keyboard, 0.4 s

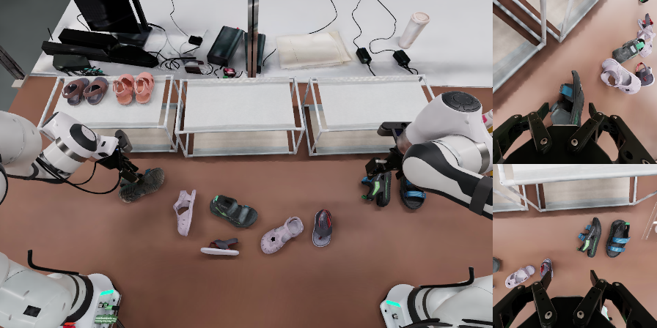R 430 771 347, 0 100 0, 100 0 0, 85. L -422 949 432, 47 87 -13, 51 -39 -77, 85. Camera 1012, 0 89 46, 100 0 0

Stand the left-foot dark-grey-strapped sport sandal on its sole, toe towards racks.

R> x1 L> d4 f8 s2
